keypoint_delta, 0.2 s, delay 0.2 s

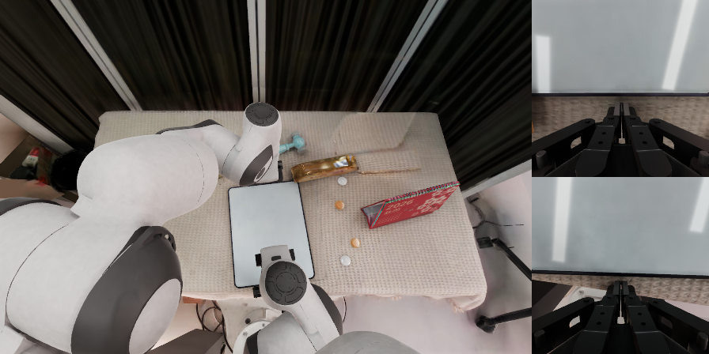R 43 822 18, 1 100 -1, 99 -1 14, 1. L 0 816 347, 0 100 -1, -99 0 -13, 1. Camera 843, 2 92 39, 100 -2 0

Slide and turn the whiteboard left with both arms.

R500500500504499502495499501 L502507501505501501496501500
